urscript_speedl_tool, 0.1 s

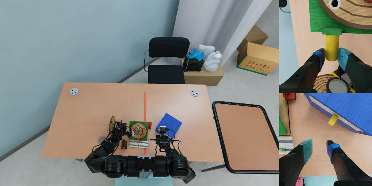R 157 1189 308, 4 90 44, 100 -1 -7, 19. L -117 1221 415, 29 62 73, -4 77 -64, 18. Camera 1320, 0 86 51, 100 0 0

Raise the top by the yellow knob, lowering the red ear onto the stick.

speedl(in_tool([0.006, 0.001, -0.002, 0.00, 0.00, 0.00]), a=5) # right
rq_move(200) # right
speedl(in_tool([0.016, 0.001, -0.001, 0.00, 0.03, 0.02]), a=5) # left
rq_move(154) # left
